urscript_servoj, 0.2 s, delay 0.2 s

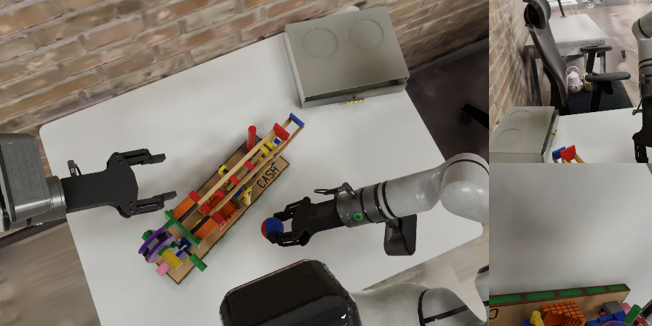R joints -10 88 -108 -127 -102 -63 -15, 201 -76 155, 20 71 -68, -69 59 42, 40. L joints -35 -81 83 80 65 94 -111, 315 75 336, -6 -89 -45, -99 10 -6, 50. Camera 116 27 990, 25 -11 -96, -39 -92 0
servoj([-0.1727, 1.5289, -1.8841, -2.2105, -1.7834, -1.1057, -0.2698]) # right
rq_move(89) # right
servoj([-0.6106, -1.4087, 1.4407, 1.3879, 1.1292, 1.6343, -1.9369]) # left
rq_move(47) # left

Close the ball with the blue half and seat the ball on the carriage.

servoj([-0.5611, 1.7441, -2.1387, -2.0640, -1.7440, -0.6889, -1.1505]) # right
rq_move(255) # right
servoj([-0.6106, -1.4087, 1.4407, 1.3891, 1.1301, 1.6339, -1.9372]) # left
rq_move(44) # left
